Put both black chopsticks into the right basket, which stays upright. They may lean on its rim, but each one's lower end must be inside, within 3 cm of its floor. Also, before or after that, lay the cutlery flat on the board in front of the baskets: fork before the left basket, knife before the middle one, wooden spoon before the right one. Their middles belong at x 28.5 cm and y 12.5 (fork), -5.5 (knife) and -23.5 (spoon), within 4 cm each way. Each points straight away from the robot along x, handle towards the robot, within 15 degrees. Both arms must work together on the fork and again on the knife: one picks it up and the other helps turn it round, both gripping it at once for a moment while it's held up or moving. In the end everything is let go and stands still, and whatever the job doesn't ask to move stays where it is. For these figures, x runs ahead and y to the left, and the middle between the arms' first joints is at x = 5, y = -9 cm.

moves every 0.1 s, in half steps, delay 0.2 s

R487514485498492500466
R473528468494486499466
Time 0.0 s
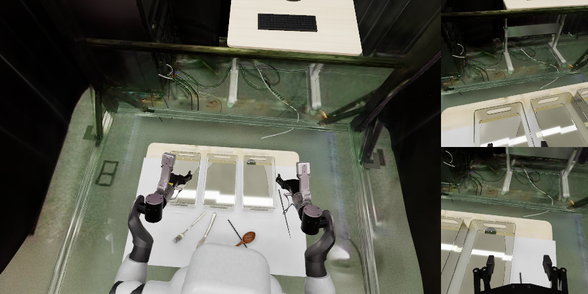C563 R571761353495558581600500506071e585753226 L461767359522561577597497475071e425755239

R464540455488474497476
R459540454486466497494
R465540453487464495500
R463542453487464493500e586448492
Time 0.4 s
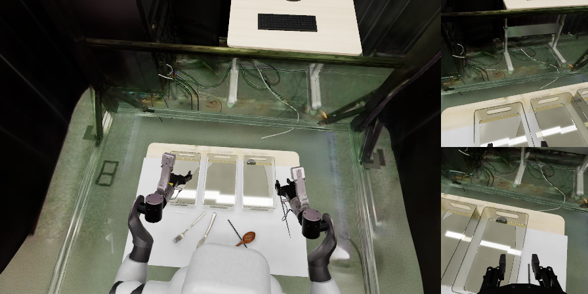C563 R564767346482563576597500523037e592749223 L461767359522561577597497475071e425755239

R465546451485464491500e583444502
R467546451485464491500
R463544453487464491500
R466542455487464491500
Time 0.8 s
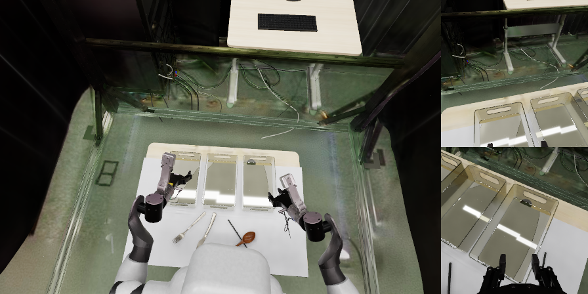C563 R556775336466570563588500547037e607740222 L461767359522561577597497475071e425755239

R466540455489464491500
R468540457491464489500
R464542455489464489500e534464541
R464540457491464487500e526470546
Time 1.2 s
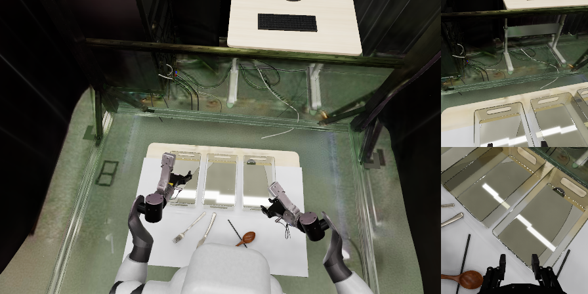C563 R548783326456577546573500568037e615733227 L461767359522561577597497475071e425755239

R466538457493464487500
R464538457493464489500
R464538457493464487500
R464538457495464486500
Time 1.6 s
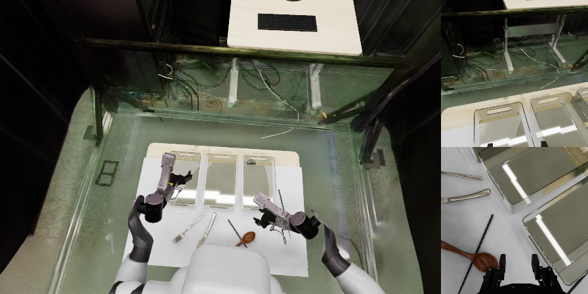C563 R540792317453583529553500585037e619728235 L461767359522561577597497475071e425755239

R462536459495464488500
R462536459495464488500
R464532463497464486500
R467530465497464486500
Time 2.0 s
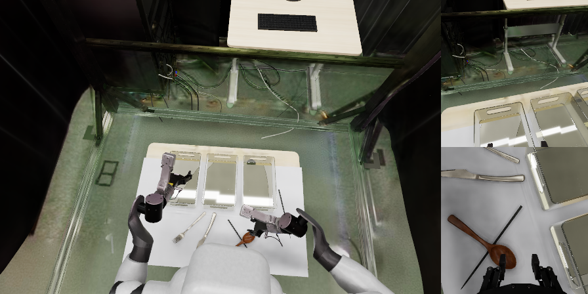C563 R534799308455588516532500595037e618729242 L461767359522561577597497475071e425755239

R469526471499464486500
R473524474501462486500
R476520476501462486500
R480520480501464486500
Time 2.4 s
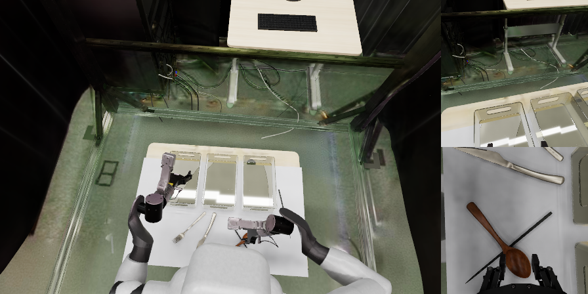C563 R527805300463593502503499600037e614730253 L461767359522561577597497475071e425755239

R482516484503464488500
R485516485503464488500
R491508493501478492500
R491506495503478492500
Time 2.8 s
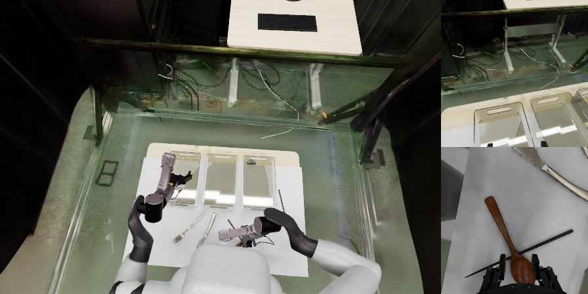C563 R524809296472596495481499598037e611730261 L461767359522561577597497475071e425755239

R493510493505474489500
R491508493503478492500
R493506495503478492500e486482542
R493506495505472489500e482476548
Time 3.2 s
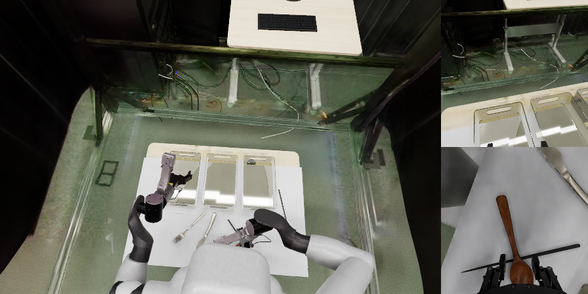C563 R522811294480598492463499593037e607729269 L461767359522561577597497475071e425755239

R496504498505476491500
R496506498503482494500
R496508496503484494500
R496504496504490498500e490486521
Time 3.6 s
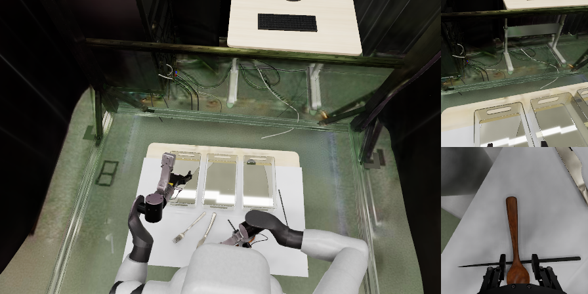C563 R521812292486599492449500586037e604727275 L461767359522561577597497475071e425755239

Re497486514
R504500504
hold
hold
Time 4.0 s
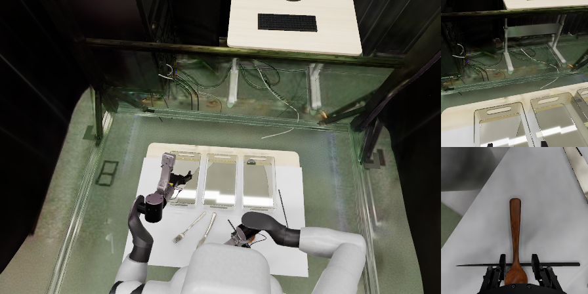C563 R520813292487599493445499583037e602725277 L461767359522561577597497475071e425755239

hold
R502520498500498498500
R501542494500496498500
R499546492
R501540492
R500526496
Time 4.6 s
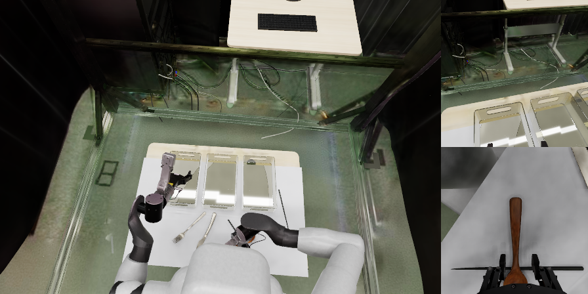C563 R521818291488599493444499583037e601727277 L461767359522561577597497475071e425755239

R500518496e495498507
R498512498498498500490e495496509
R502508502500498500490
R500508502500500500486
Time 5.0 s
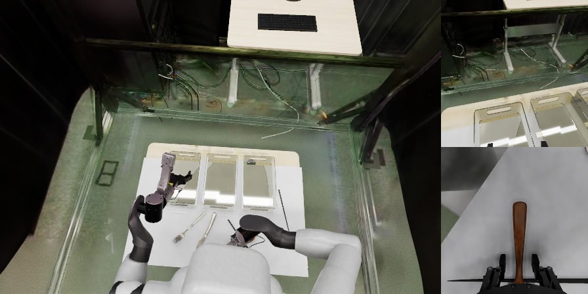C563 R520823291488599492443500582035e600728277 L461767359522561577597497475071e425755239

R500508500500500500491
R500506498500500500474
R500502496500498500478
R502486498500498500485
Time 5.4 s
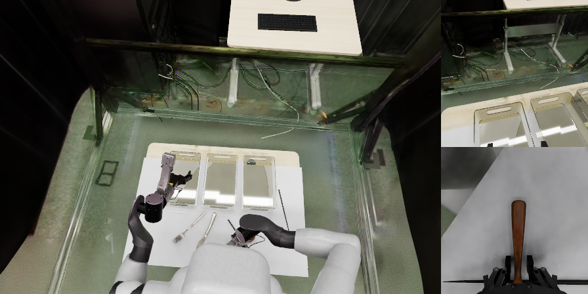C563 R521824291488599493443499582016e600728278 L461767359522561577597497475071e425755239

R502472498500498500485
R504466502500488500485
R504466504500476500490
R509466505502474500490
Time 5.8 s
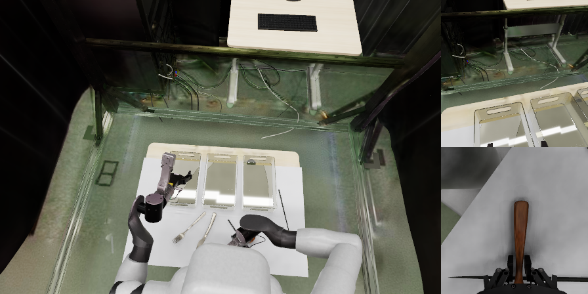C563 R521820290488599492440500580016e601726278 L461767359522561577597497475071e425755239

R509466505502476500490
R504480504502486500490e502470520
R500494504e499482514
hold
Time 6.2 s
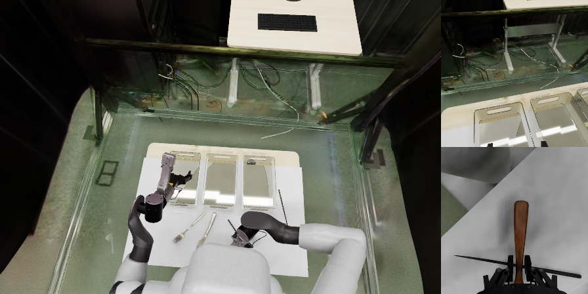C563 R522814291490599490429499570016e602721281 L461767359522561577597497475071e425755239

hold
hold
R514500503500492500490 L502518482494504503461
R530500503500486500490 L503536464488508503461
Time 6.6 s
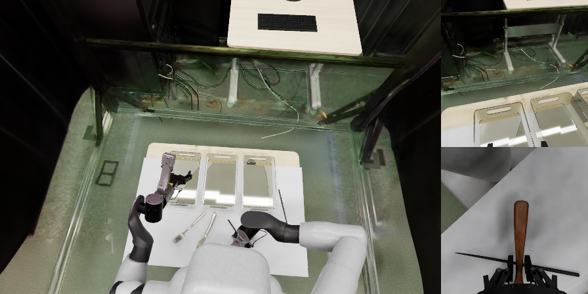C563 R523814291490599491428499570016e603719282 L461767359522561577597497475071e425754239

R543502506500476500490 L505548449480514506472
R543504504500466500490 L505550445477520508491
R543504506500464498490e509464513 L505550445475522510500e440474508
R543504508500466498490e507464513 L503552445475520512500e423462517
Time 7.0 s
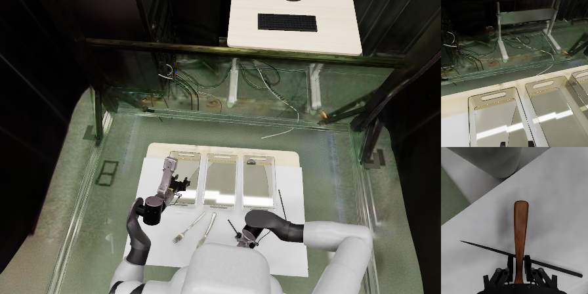C563 R528814291490599489419499559016e605717282 L462774352525569568595497468033e420753237

R543504510502464498490 L499552448477520514500
R543504510502464498490 L497552448477520516500
R543506506500464500490 L497552448477520516500e426442545
R543506508500464500490 L497552448478522518500e434442550
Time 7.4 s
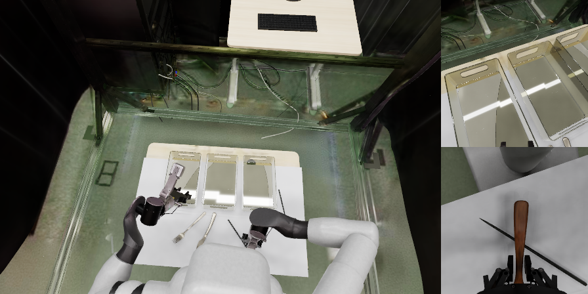C563 R537815291495599487405499531016e607710284 L464785339529582549589497454033e406744242

R543508506500466498490 L495550450480522520500
R541510508500466498490 L499550450480522520500
R539514506500470500490 L500546454480520520500e468452567
R539516506500474500490 L496542458482520520500
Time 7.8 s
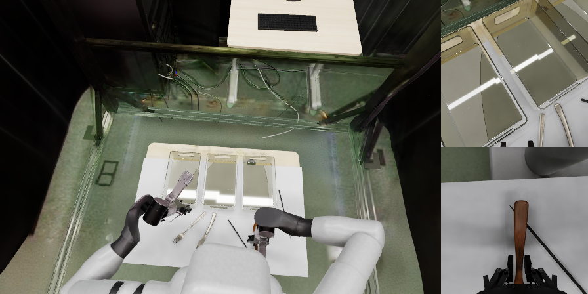C563 R545817292498599485400499505016e608707284 L465795328524592531581498441033e395735252

R528522503500486498490 L495536468486520519500
R518526504 L499532468485516515500e495468559
R508524499 L498528474493510511500
R504520496 L496524480
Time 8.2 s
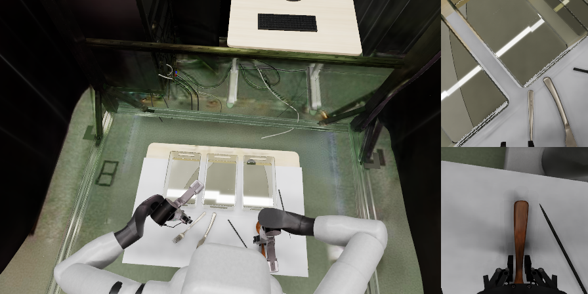C563 R550820294500599486400499493016e609706284 L465803320517597518573499432033e392729261

R500512498 L500524476
R500506498 L500522474e489480509
R500502498500500500514 L502520476e489476515
R500500498500500500507 L497516484
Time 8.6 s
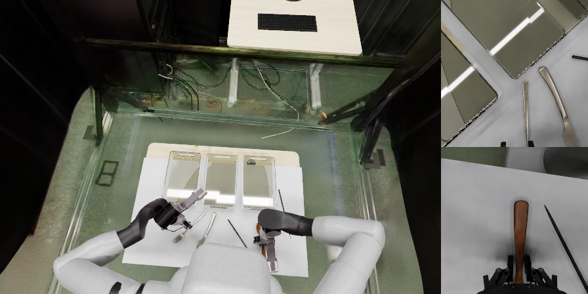C563 R550823293500599486400499494016e608708284 L465808315515598515572500430032e392726264

R502484498500500500505 L501514486
R500470498 L501512488
R500476502 L501508490e495486511
R498478504500500502510 L499504494e495482515
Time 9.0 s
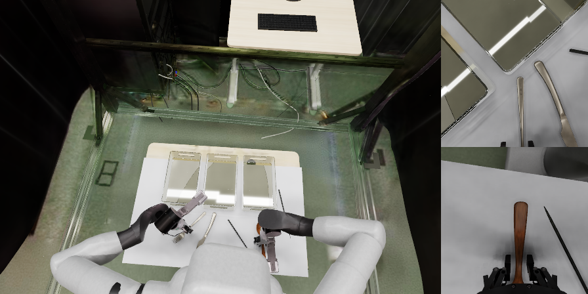C563 R551820293501599485400500493023e609707283 L465811313514598516571501430032e390723266

R500478502500500500510 L496502498
R498478504502500500507
R498480504 L500502498
R498482504 L500502498
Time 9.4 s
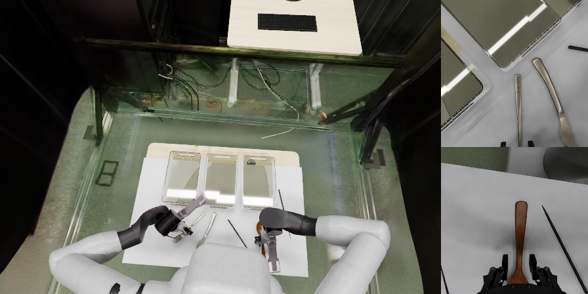C563 R551816293501599486400500493031e610704283 L465812311514598515571501430032e390722267

R498482504 L500502496e497486512
R498484502 L500502496e497484514
R498486502
R498492502
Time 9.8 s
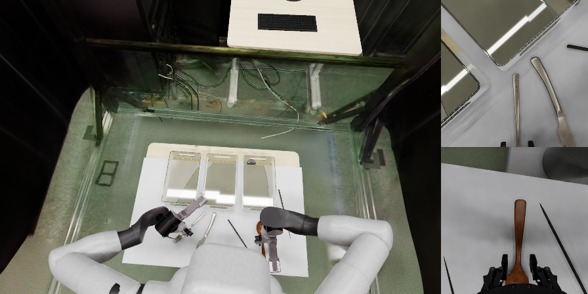C563 R551813293501599486400500493031e611703283 L465812311514598515571501430032e390721268

R498496502
hold
hold
hold
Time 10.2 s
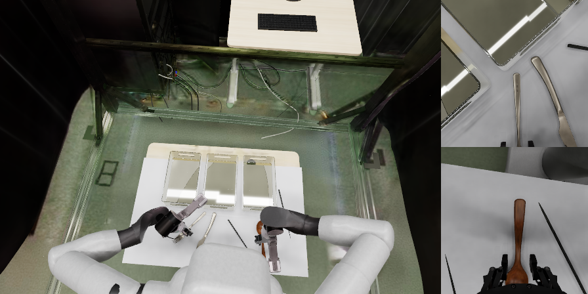C563 R550812293500599486400499493031e611703283 L465812311514598515571501430032e390721269

hold
R481496508494506501500 L504522500
R463494514490514501500 L510544501500502500500
R450492523486522501500 L508548497
R448494519482528500500 L504540496
R446494523480530502500 L500528496498500500492
R446496521478532502500 L500520496498500500492
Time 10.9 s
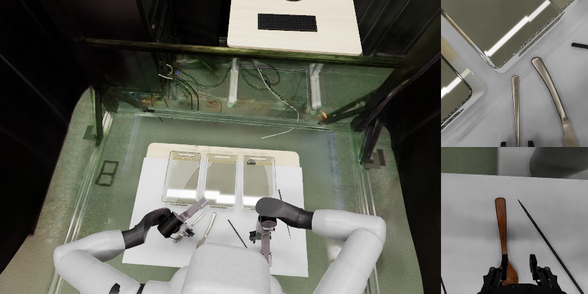C563 R542810295497597475400499508031e605704287 L466820311514598516571501429032e392723270

R448496521480532504500e458506528 L500516498500500500488
R448496521480530506500e460502526 L500514498500500500492
R454494522480530506500 L500512496500502500488e501496510
R452496523480532506500 L500510498500502500491e501494510
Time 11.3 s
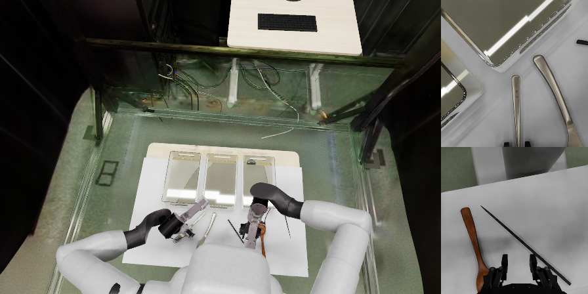C563 R531808298487592463404498529031e599706292 L466822311514598516571501429021e393724270

R448496519481532508500 L498504502500500500484
R448496519481532510500 L498502502498498500488
R450496519481532510500e477512508 L500488500498500500495
R449496517481532512500e478512506 L498474500500500500495
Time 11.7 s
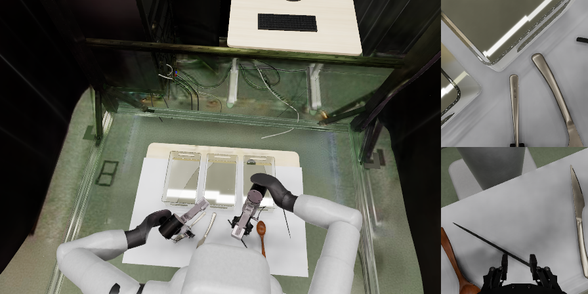C563 R519806303471584454415499552031e593709294 L467824311515598515570500429005e393723271

R457498516483530512500 L502464498502508500495
R461500516483532514500 L502462496502518500495
R463500514485532515500 L503462494500528500495
R467500511485532515500 L501464490500534500495
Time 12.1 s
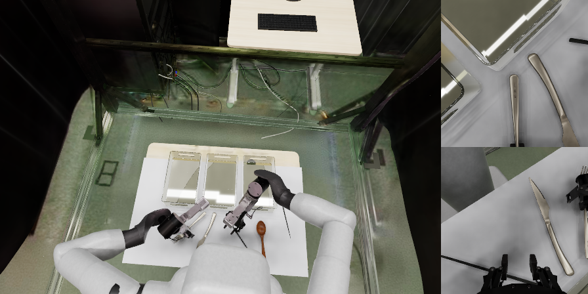C563 R509804306452574452429499570031e590713294 L467818310516598514566501425005e391720272

R473500509485532515500 L503464490500536500495
R477500508486532517500 L501464488500534500495
R480500506488532517500 L501466490502534500495
R484502503489528515500 L501470490502530500495e494460521
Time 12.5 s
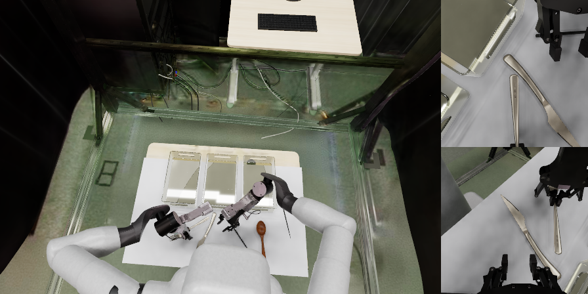C563 R503803309433562458446499584031e592718290 L468811307519598510545500411005e389714274

R490502499491520511500 L501478492500520502495e498468520
R492502499495516511500 L500482496500514502495
R492502501497516510500 L502484496500510500495
R494502499495514509500 L501484494500508500495
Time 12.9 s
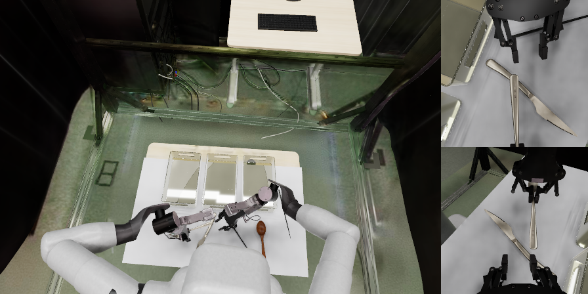C563 R500802311422553467461499592031e595721286 L468806305520598507530500405005e388709276

R494502499495512509500 L499486494502506500495
R494500499497510506500 L500490496500506500495
R492502501497512506500 L500496498
R488500503497514510500
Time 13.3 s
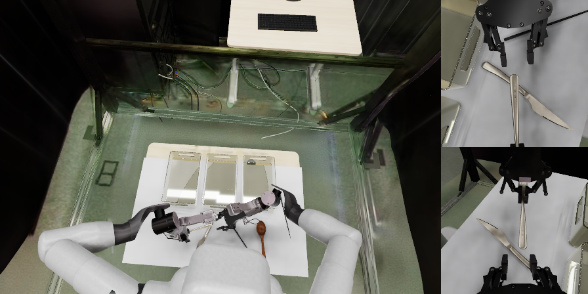C563 R499802311416548473469499595031e597724283 L468803304521598506526500403005e387707277

R494502499497508506500
R500504496 Le501492508
Le501492508
hold
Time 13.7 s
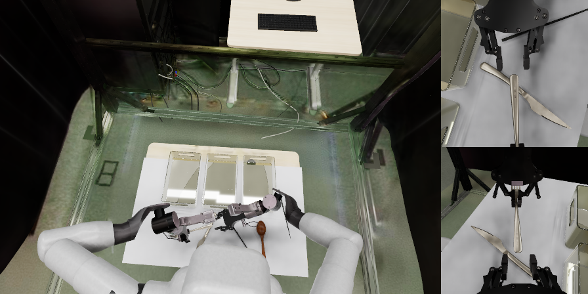C563 R497802311413544477475500597031e598725282 L468803304521598505525500403005e387706277

hold
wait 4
R483502494
R465504489
R460502486
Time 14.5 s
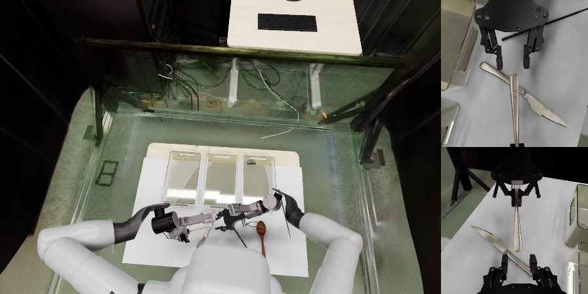C563 R497802312413544478476500597031e597725282 L468803304520598505525500403005e387705278

R466500485500496500500
R477502488500496500491
R481502490500496500491
R491502495500498500471
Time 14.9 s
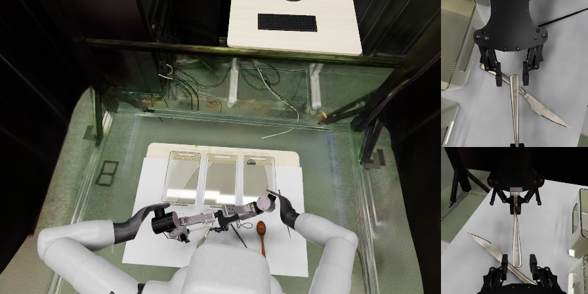C563 R490802310413544477474500597030e595727283 L468803304520598505525500403005e388705278

R498502496500498500476 Le501488510
R500504498500500500487 Le503486510
R500504498500500500488
R503502492500508500488 L500498500500508500495
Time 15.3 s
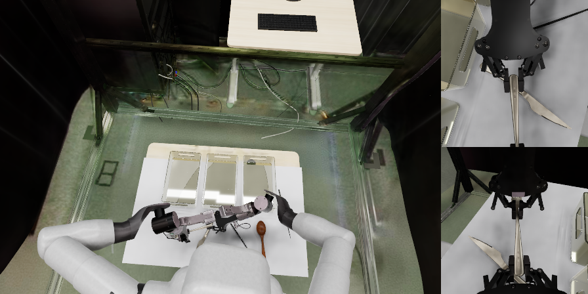C563 R489802309413543476474500596013e594727282 L468803304521598505525500403005e388704279

R505502485500518498488 L500498500500518500495
R508500475500528498490 L502498500500530500495
R507500471500536500490 L504496500500536500495
R507498469498538500490 L506494499498538500495
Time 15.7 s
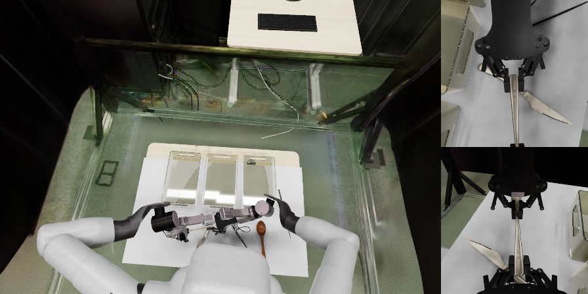C563 R489802308411544487486500599013e599727278 L468803305521598504513501401005e388702281

R505498469498538500490 L506494501498540500495
R503496472500538500490e534514439 L507492507500540500495
R501494472498538500490e528518439 L507492505498540500495
R498492476498540500490 L507490509498540500495
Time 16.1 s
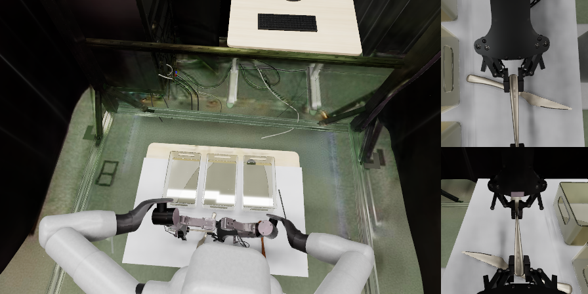C563 R489802303411544513514499599013e608728268 L469802306520598498485501401005e391698286

R496492480498540500490 L507490513500540500495
R504490476498534500524 L507488513500540500495
R513488473498528500524 L509488513498540500495
R530486459500522500520 L508488519500540500495
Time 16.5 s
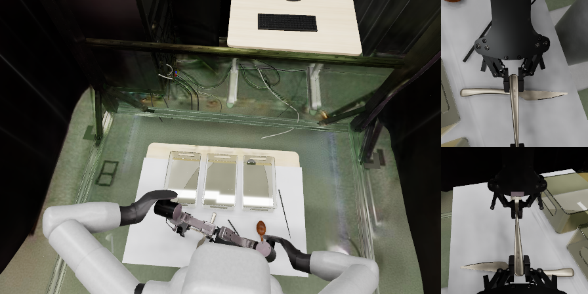C563 R489800299418544536541500591015e612731258 L470800309519598492458501409005e394694291

R537482444500516502505 L505486528502538500495
R537490446489514487500 L494498521500538502495
R532494457481514474500 L485510515500538502495
R527488469479514474500 L476522502500538502495
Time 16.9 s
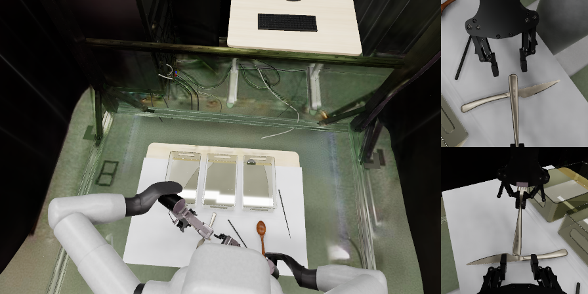C563 R497799292427549547553500584035e615730251 L471798312517598486434501425005e398691296

R530492475479514474500 L471526493500538502495
R533496483479514472500 L470530485500538502495
R533500487479514474500e493512489 L472530485500538500495e500514498
R532502495478514476500e487520491 L474530482500538500495e500518498
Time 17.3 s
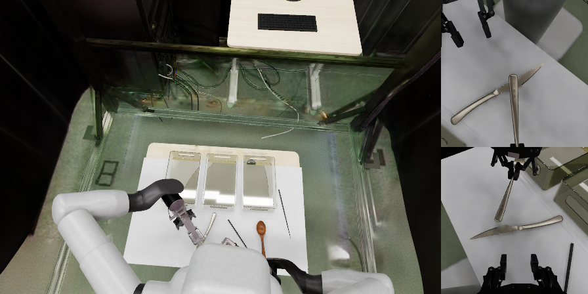C563 R504799287442568545561500579035e617728249 L467803312512598483417501444005e400691298

R532508497475516474500 L474530480498538500495
R529506505478514476500 L474530482498538502495
R527508506478514478500 L474532482500538502495
R531512509478516476500 L478534480500538500495e502522498
